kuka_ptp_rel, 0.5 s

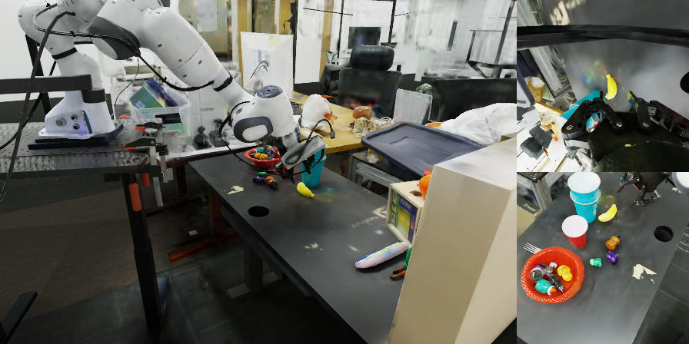R joints -59 77 40 -92 -46 165 -108, 677 -177 90, 39 27 -88, -89 -13 -44, 59. Camera 351 -1141 548, 17 90 -40, 98 -18 1

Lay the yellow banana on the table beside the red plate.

PTP_REL {A1 0.16, A2 1.85, A3 0.50, A4 1.65, A5 0.20, A6 -0.51, A7 -1.03}
GRIP(58.9)
